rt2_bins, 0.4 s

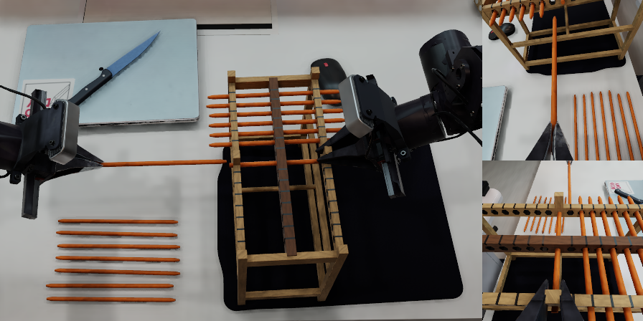R 360 -135 201, -2 86 -51, 100 1 -1, 12. L 375 178 178, 9 -80 -60, -99 1 -16, 5. Camera 0 2 830, 49 -3 -87, -6 -100 1

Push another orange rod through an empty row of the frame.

0 128 128 128 128 128 128 255 128 128 128 127 129 129 255
